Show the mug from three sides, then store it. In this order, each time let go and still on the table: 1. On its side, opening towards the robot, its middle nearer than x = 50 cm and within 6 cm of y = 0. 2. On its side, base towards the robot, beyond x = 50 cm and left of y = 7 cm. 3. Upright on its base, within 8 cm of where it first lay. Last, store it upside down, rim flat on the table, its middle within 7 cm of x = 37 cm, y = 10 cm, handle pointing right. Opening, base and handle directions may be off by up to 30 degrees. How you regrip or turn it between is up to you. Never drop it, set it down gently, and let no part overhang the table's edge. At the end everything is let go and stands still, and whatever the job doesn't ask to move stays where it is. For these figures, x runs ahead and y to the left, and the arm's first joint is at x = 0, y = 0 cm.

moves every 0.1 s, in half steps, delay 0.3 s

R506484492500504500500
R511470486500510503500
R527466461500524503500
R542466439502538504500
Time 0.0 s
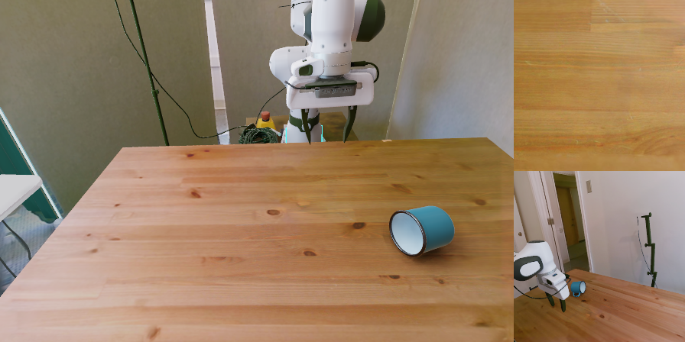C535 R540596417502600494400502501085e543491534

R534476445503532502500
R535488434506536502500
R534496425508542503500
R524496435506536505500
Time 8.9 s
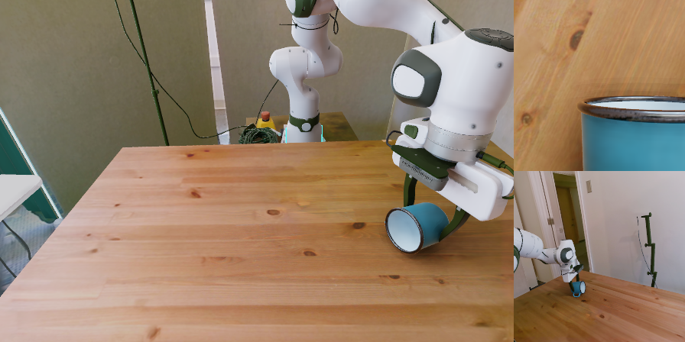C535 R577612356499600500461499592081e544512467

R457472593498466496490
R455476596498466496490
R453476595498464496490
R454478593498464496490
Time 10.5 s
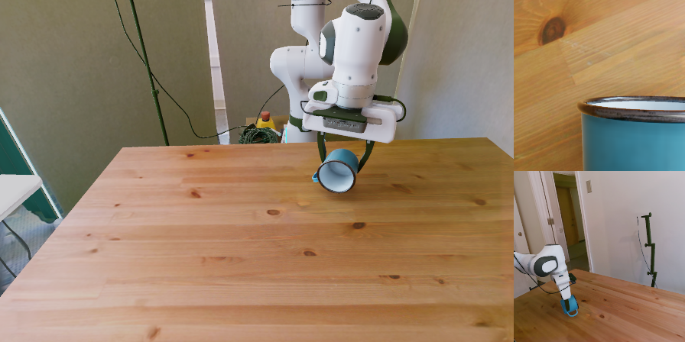C535 R546607403498600503409497541081e542491510

R514482485496370495490
R514482485496356495490
R515484484496350495490
R515484484496348495490
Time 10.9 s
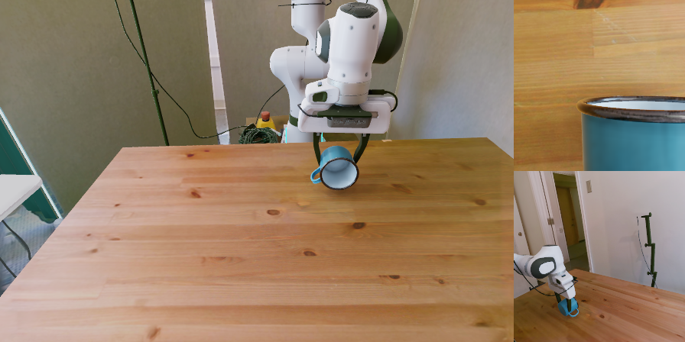C535 R544606406498600502400498501081e542491513

R515484484496346495490
R515482484496344495490
R515482484496344495490
R514482485498344496490
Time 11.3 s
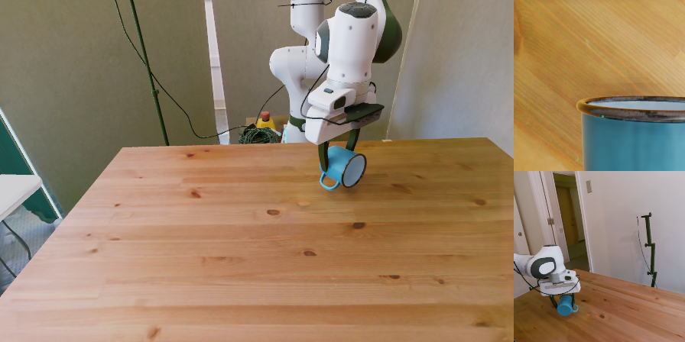C535 R545606406499600502426500432081e542491513

R512482484498342496490
R511484486497342498490
R511484486497342498490
R510484487498342499490
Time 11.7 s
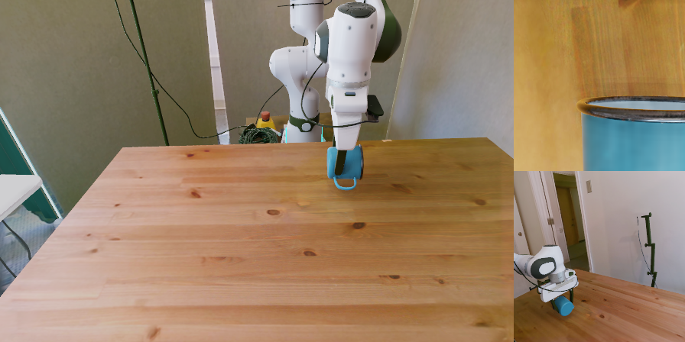C535 R545606405499600502496502400081e541491513

R508482486498342499490
R507482488497354500490
R507482488497368500490
R506496489499398502490
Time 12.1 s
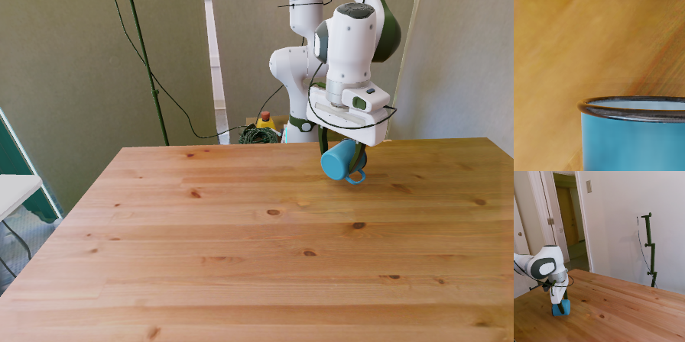C535 R545607405500600501568501427081e540491513

R506506489499426502490
R507512488499448502490
R506514482497466500490
R506514479497480500490
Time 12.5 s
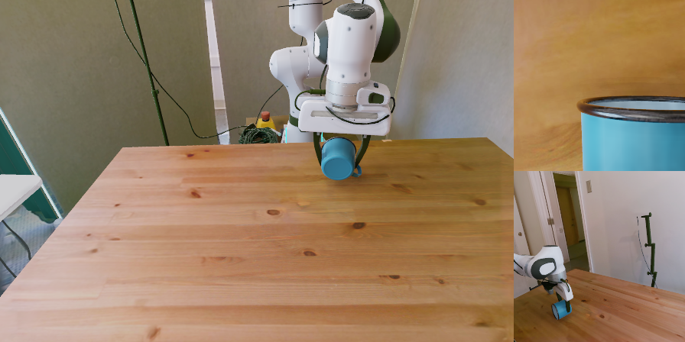C535 R546607406500600501598500481081e539491513

R505514476497486500490
R505514476497490500490
R507514475497492500490
R507512475
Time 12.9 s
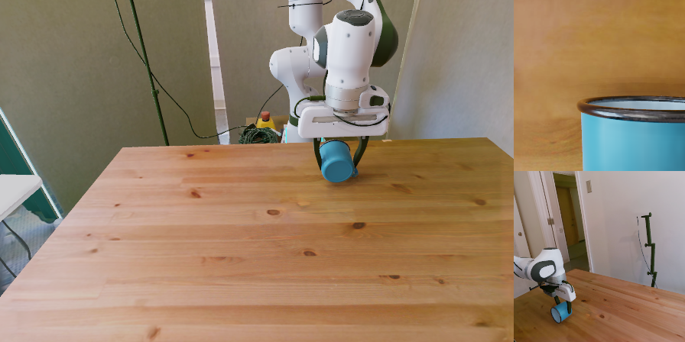C535 R545610407500600502600500498081e539491512

R508506476
R508500476
R508500476
R507500478
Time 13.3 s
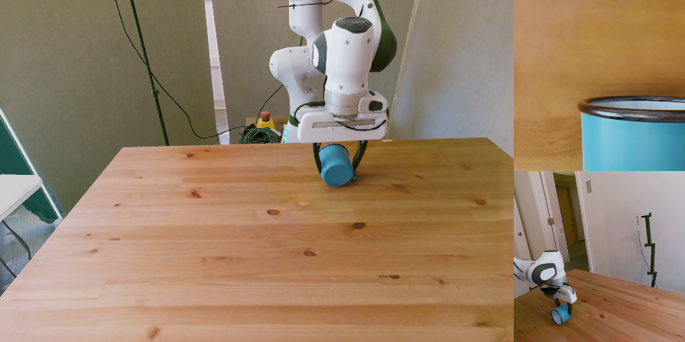C535 R545613407500600502600500501081e539491511

R507500478
R506500479
R504500481
R503500482
R501500486
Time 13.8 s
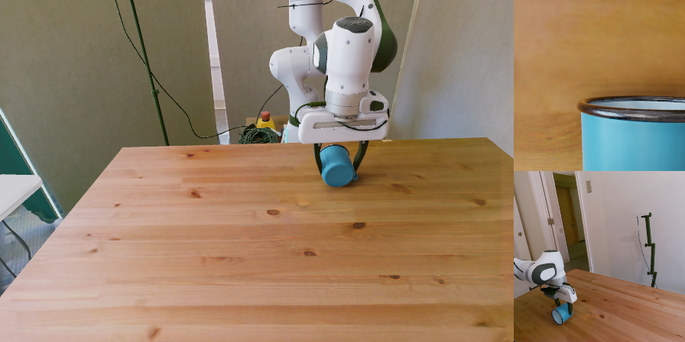C535 R546613406500600501600500502081e539491511

R500500490
R499500494
hold
hold
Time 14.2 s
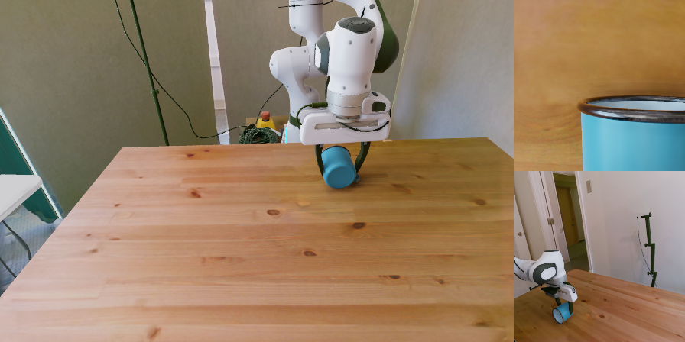C535 R546613404500600500600500502081e539491509

hold
hold
hold
R499500502500502500514
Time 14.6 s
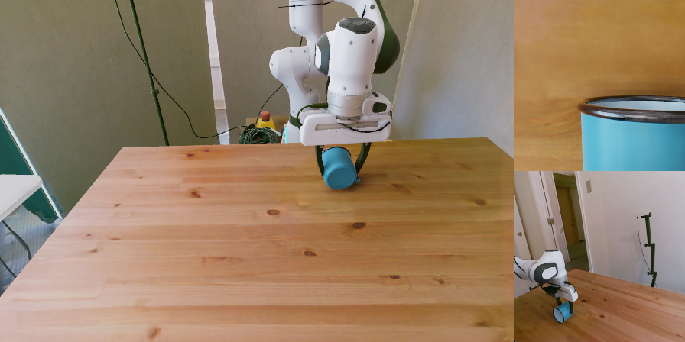C535 R546613403500600500600500503081e539491509

hold
R500482500
R500462500
R503432500
R502408504
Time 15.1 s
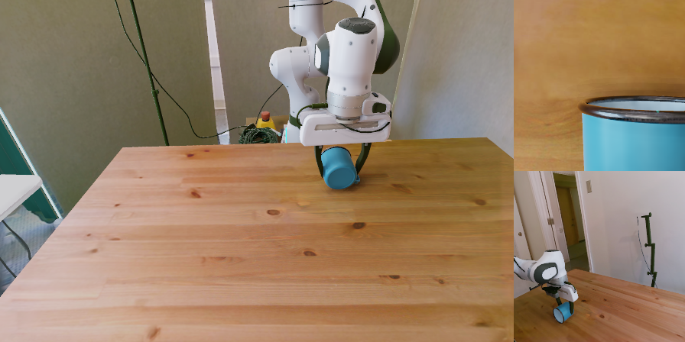C535 R546613403500600500600500502084e539491509

R501404508
R502410511
R502438517
R502462517
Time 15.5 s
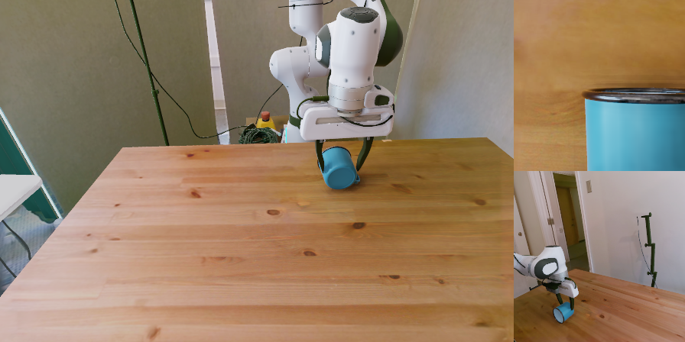C535 R546606401500600500600500502084e539491510

R502482517
R502488517
R504490515
R504490515
